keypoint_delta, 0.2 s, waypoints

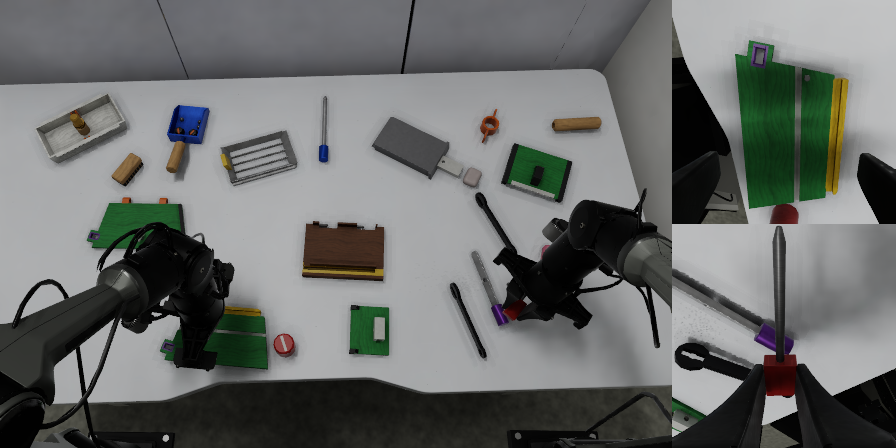R 264 790 210, -20 97 -12, 75 7 -66, 20. L -187 790 181, -1 100 -10, 9 10 99, 100. Camera 853, -1 92 40, 100 1 0

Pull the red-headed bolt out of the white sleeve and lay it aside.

R522507499504499506463496523 L500500500501499500500500500
